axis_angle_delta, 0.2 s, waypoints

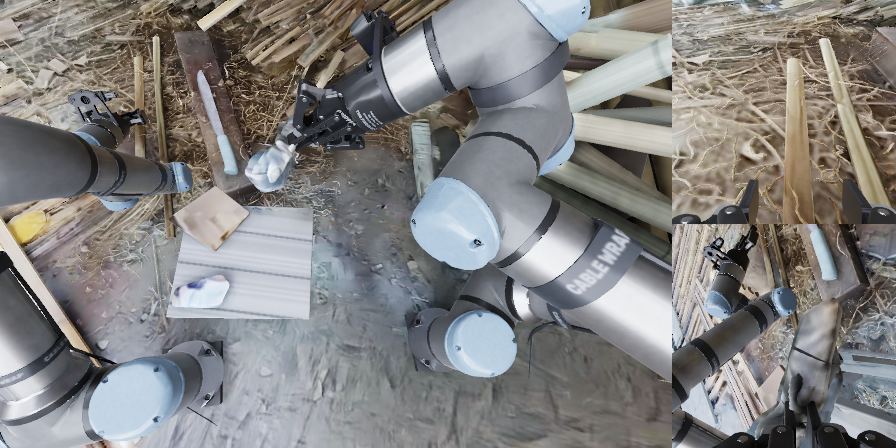R 336 1 418, 10 71 -69, -11 -69 -72, 11. L 740 500 63, 84 10 -54, 13 -99 0, 60. Camera 75 -1 765, 33 -11 -94, -13 -99 7

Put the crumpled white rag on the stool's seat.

right position: -3.5 0.3 0.6; rotation: 0.77 -0.16 0.62 0.6; gripper: 0.0
left position: -0.1 0.0 0.0; rotation: -0.15 0.08 0.99 0.3
